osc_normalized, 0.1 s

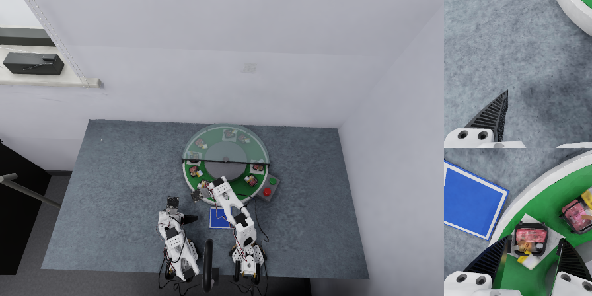R 196 0 53, 1 -2 -100, 91 41 1, 50. L 126 173 40, 56 28 -78, 9 -96 -28, 113. Camera -82 -7 974, 46 0 -89, 4 -100 2

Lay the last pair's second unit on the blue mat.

[0.003, 0.019, 0.025, -0.002, 0.003, -0.071, 0.11, 0.000, 0.000, 0.000, 0.000, 0.000, 0.000, -1.00]
